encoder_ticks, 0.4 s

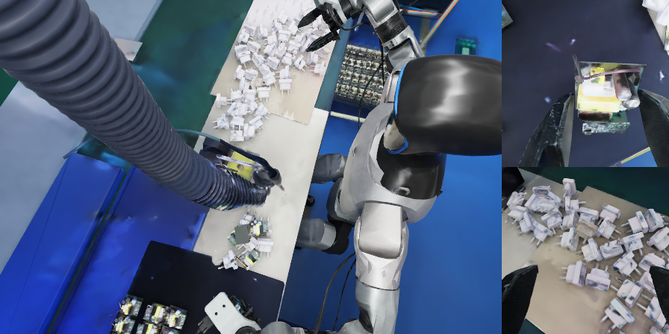R joints 8 -57 -49 1 18 42 82, 224 -354 173, 69 41 -59, 46 -88 -7, 82. L joints 18 72 31 -3 -10 47 -73, 193 362 79, 32 -19 -93, -50 -86 0, 43. Camera 194 236 758, 10 -30 -95, -95 -30 0
2144,1401,1488,2061,2249,2530,2978,82,2247,2867,2399,2009,1932,2583,1219,43

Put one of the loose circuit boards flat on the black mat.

2144,1401,1488,2061,2249,2530,2978,82,1928,3010,1949,2169,1980,2603,1198,0
